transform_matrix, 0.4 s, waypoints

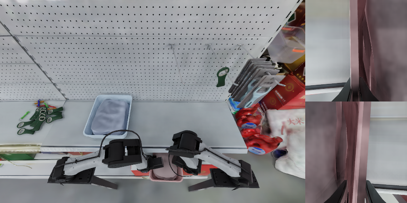R 151 -196 -236, 50 11 -86, 6 -99 -10, 19. L 151 15 -233, 50 -12 -86, -2 -99 12, 6. Camera -90 -6 726, 62 1 -79, 2 -100 0
right matrix: 0.864 0.058 0.499 0.151 0.000 -0.993 0.114 -0.196 0.503 -0.099 -0.859 -0.236; gripper: 0.019
left matrix: 0.864 -0.018 0.503 0.151 0.048 -0.992 -0.117 0.015 0.501 0.125 -0.856 -0.233; gripper: 0.006

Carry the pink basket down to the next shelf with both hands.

right matrix: 0.872 0.018 0.490 0.121 -0.054 -0.990 0.132 -0.197 0.487 -0.142 -0.862 -0.196; gripper: 0.025
left matrix: 0.868 0.016 0.496 0.150 0.078 -0.992 -0.104 0.022 0.490 0.129 -0.862 -0.238; gripper: 0.000
